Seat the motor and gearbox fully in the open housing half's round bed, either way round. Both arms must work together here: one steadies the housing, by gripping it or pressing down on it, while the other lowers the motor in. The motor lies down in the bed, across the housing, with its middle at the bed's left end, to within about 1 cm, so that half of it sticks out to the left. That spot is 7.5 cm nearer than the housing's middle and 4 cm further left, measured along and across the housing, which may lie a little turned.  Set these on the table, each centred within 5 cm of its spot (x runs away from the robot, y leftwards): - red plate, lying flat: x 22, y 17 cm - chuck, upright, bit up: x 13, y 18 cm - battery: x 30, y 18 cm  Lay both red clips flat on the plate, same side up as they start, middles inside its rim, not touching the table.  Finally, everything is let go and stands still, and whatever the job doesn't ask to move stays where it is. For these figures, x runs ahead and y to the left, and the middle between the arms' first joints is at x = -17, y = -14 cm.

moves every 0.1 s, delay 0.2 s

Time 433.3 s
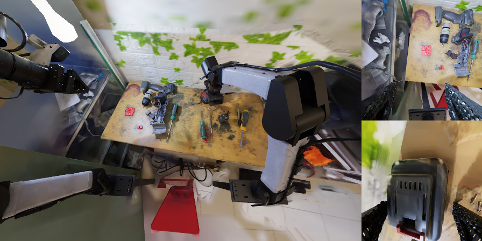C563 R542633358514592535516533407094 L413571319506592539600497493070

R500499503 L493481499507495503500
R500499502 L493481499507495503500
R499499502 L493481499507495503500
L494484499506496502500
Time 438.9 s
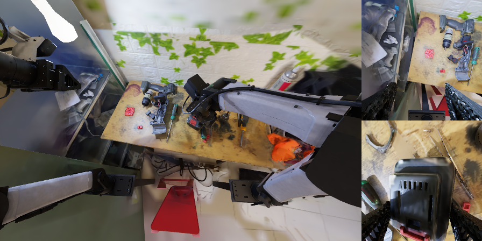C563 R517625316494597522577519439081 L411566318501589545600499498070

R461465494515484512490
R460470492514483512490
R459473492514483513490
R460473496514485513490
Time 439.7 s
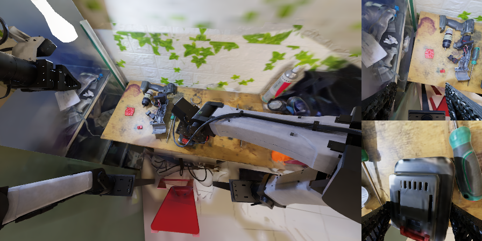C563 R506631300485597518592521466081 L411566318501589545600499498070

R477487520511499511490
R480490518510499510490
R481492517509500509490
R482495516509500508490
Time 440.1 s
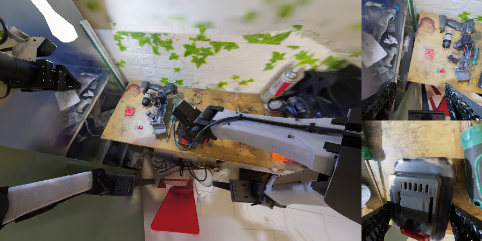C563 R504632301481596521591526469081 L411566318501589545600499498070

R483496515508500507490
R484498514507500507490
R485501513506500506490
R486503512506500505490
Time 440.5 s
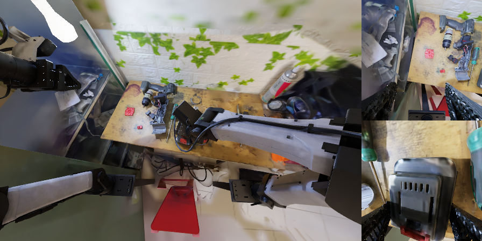C563 R503633302478595524591529470081 L411566318501589545600499498070

R488504511505500504490
R489503511505500504490
R490503510504501503490
R489503510504501503490
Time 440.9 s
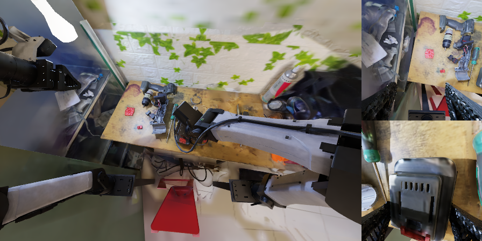C563 R503633302476594525590531470080 L411566318501589545600499498070

R489503510504500503490
R489503510504500503490
R490503510504501503490
R490503510504501503490
R490503510504500503490
R490503510504500503490
R489503510504501503490
R490503510504501503490
R490503510504500503490
R489503510504500503490
R489503510504500503515
R489503510504501503515
R489503510504501503513
R490497510505501504500
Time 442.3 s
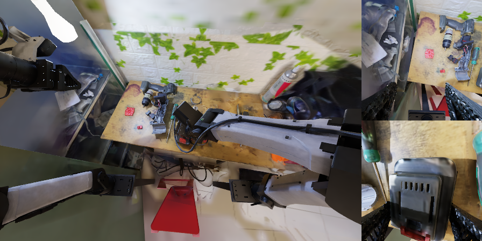C563 R503635302477594525590530470093 L411566318501589545600499498070

R490495510505501504500
R491495508504501503500
R498482502503501502500
R503469496
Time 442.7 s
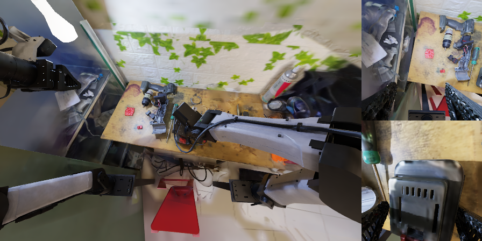C563 R501635304475593526590533471093 L411566318501589545600499498070

R511458494503500500500 L511507499500501500524
R520446492503500499500 L522513497499502501524
R524443493503500498500 L528515495499502501512
R532448497503499496500 L533511494502501502500
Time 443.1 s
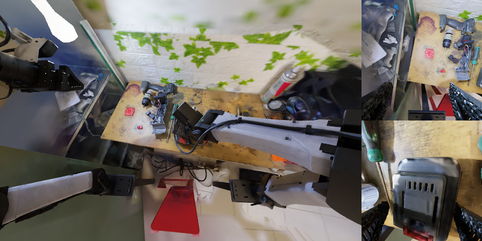C563 R503630302474593527590533471093 L413570318503591542600499496093

R539455499503499493500 L531509493504499502500
R546460501503499492500 L532511493504498502500
R536468500502499493500 L520505497504496502500
R536467501503498494500 L520506498504496502500
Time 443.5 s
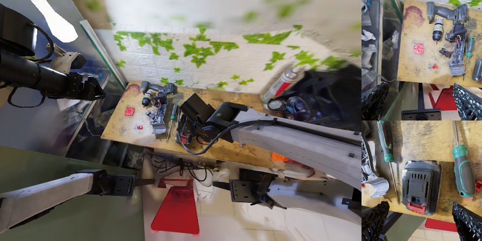C563 R510619301476593528591532473093 L427577316506592539599498488094

R538465501503498493500 L523507498504496502500
R544461502504498493500 L531513495503498502500
R534465501504498495500 L521506497504497501500
R535466500504497495477 L519506498505496501500
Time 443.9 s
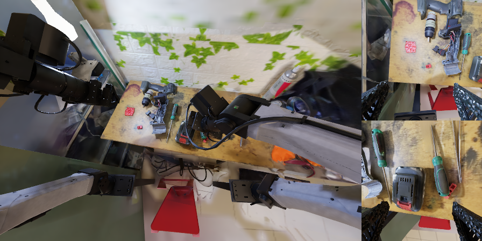C563 R519613302480594528593527474093 L437583314506593537599499485094

R539467499503497494477 L523507499505496501500
R545463501503497493488 L531512496504498501500
R534466499503497495500 L522506498504497501500
R534467497503496495500 L521508500504496501500
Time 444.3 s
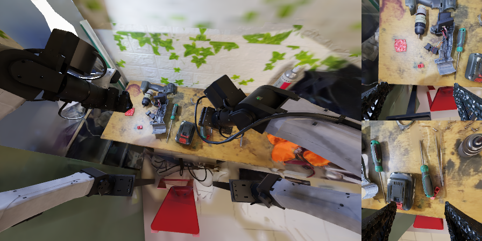C563 R529607304484594530594524476071 L446588312507593537598499483094

R537468495503496494500 L524512501503496502500
R544465496503496494500 L532519499501498502500
R533468495503497495500 L523515500501497502500
R532467494503495495500 L521513501502496502500
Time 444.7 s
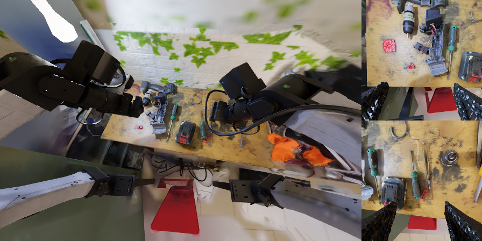C563 R539601306488594532595520478071 L456593311508593536598499480094

R535468493503495495500 L525513501503497502500
R542465494503496494500 L533518499503499502500
R532469492503496496500 L523515500502498502500
R529468491503494496500 L522514501503497502500
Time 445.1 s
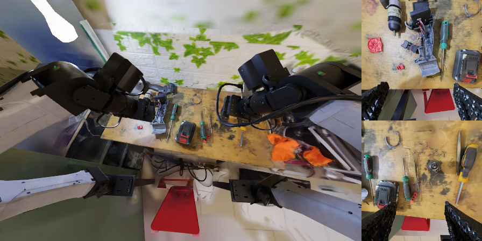C563 R549595308492594534597516479071 L465598309508593535598500478094

R532469490502494496500 L526513501503497501500
R539465492503495496500 L534518499502499502500
R528470490503495497500 L525514499502499502500
R525470489503494497500 L524512501503498501500
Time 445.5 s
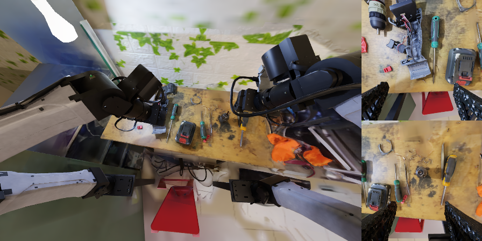C563 R559589310496593536598511481071 L474605308508594533597500476094

R527469488502493497500 L527510502504498501500
R535464491503494497500 L535515500503499501500
R525471490503494498500 L527510501503499501500
R521475489501493497500 L530505504505498500500
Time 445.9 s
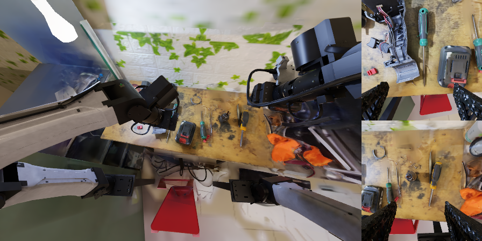C563 R570583311499592539598508483071 L483613306507595530596501474094

R521477489500493497500 L533502505506498499500
R526473491501494497500 L537504504505499499500
R522476492501494498500 L531506502504500499500
R515481491500493499500 L525503504504499500500
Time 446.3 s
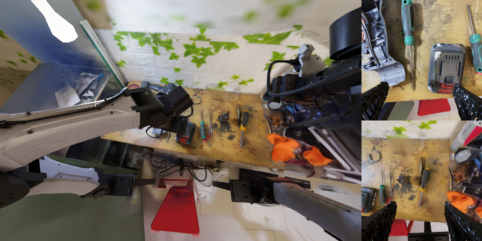C563 R579576312502591541599504486071 L492618305507595530596502472094

R510484490500494499500 L522499504504499499500
R508484491500495500500 L522497504505499499500
R506484491501496500500 L518497503504499500500
R505485491501496500500 L515497503504498500500
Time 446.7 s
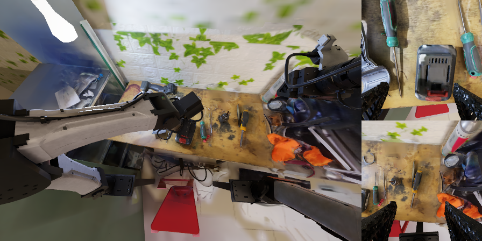C563 R585573312503591541599501489071 L498622305508595529596501470094

R504487491501497501500 L514497504504498500500
R503487491501497501500 L513497503504498500500
R503486492 L513496503504499500500
R502486492 L513496503504499501500
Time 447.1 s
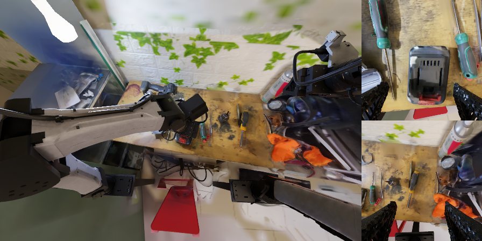C563 R588572312504591542600500491071 L501624304508595529595501470094

R500488491 L511495503504499501500
R497490491 L508494503504499501500
R496491490 L505493503504498501500
R495491491 L504493503504498501500
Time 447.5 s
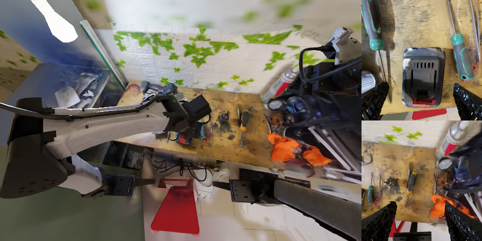C563 R590571312504591542600499492071 L503624304508595528595501469094

R496491491 L504493503504498501500
R496490491 L504493503504498501500
R497491492 L503494503504499501500
R497494494 L499498501
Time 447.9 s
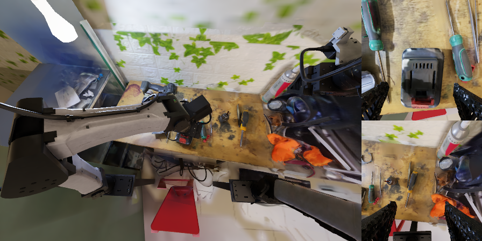C563 R589570312503591542600500492071 L505623305509595530595501470094

R498497495 L497500500
R498497497 L497501500
R499497498 L497501499
R500496499 L498501499
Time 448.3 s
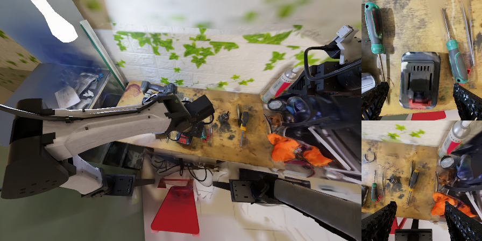C563 R589569311501591541600502493071 L505622306508594533596502471094

R500497499 L499500499
R500498500
hold
hold
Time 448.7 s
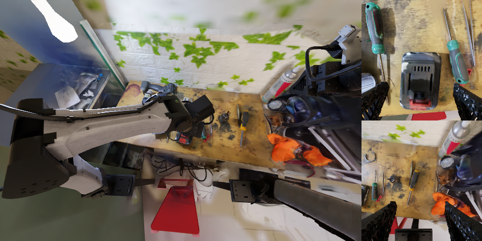C563 R588568310502591542600502493071 L505622306508594533596502471094

hold
L498512496
L497521494
L495528492499499501500
L496525494
L500522498
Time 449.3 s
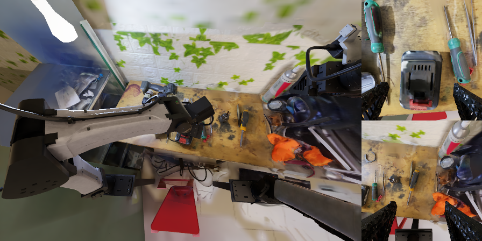C563 R588568310502590543600502493071 L504626304506595532595504470094

L502519501501499497500
L501519501501499497500
L501519501
L501517501
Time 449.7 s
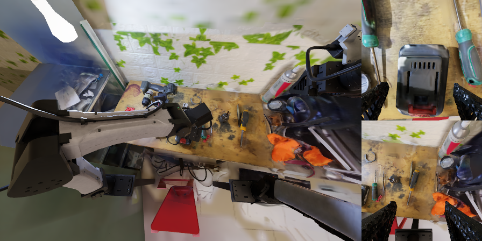C563 R588568310502590543600502493071 L503630303506595531596504471094

L501516501
L500516501
L500517501
L500514500
